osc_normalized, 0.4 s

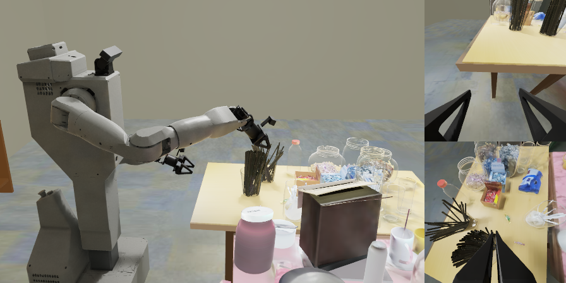R 834 -77 258, 64 26 -73, 25 -96 -13, 5. L 446 239 -5, 93 0 -38, 1 -100 2, 89. Base. Camera 735 -1733 881, -8 94 -34, 100 9 0

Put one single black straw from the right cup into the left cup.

[0.082, -0.036, 0.468, -0.013, -0.025, 0.014, 0.96, 0.000, 0.000, 0.000, 0.000, 0.000, 0.000, -0.98, 0.000, 0.000, 0.000]
